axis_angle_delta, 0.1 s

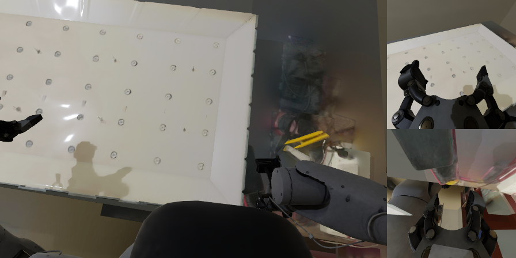R 203 -201 104, -20 -4 -98, 17 -98 0, 67. L 352 454 334, 89 -35 -27, -36 -93 2, 121. Camera 191 23 879, 27 4 -96, 15 -99 0

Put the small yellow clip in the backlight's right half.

right position: -0.1 0.0 -1.0; rotation: 0.31 -0.85 0.43 0.2; gripper: 6.6
